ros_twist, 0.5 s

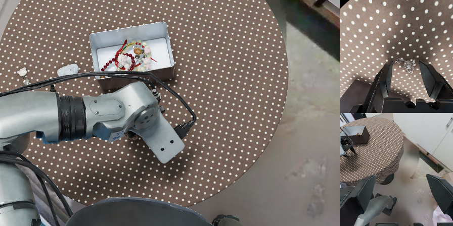R 156 -277 192, 75 35 -56, 36 -93 -10, 82. L 249 80 13, 0 0 -100, -74 67 0, 43. Camera 103 7 718, 25 4 -97, 16 -99 0

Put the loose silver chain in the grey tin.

right_twist: {linear: {x: 0.000, y: 0.000, z: 0.000}, angular: {x: 0.00, y: 0.00, z: 0.00}}
right_gripper: {position: 0.082}
left_twist: {linear: {x: -0.001, y: 0.000, z: 0.000}, angular: {x: 0.00, y: 0.00, z: 0.00}}
left_gripper: {position: 0.000}
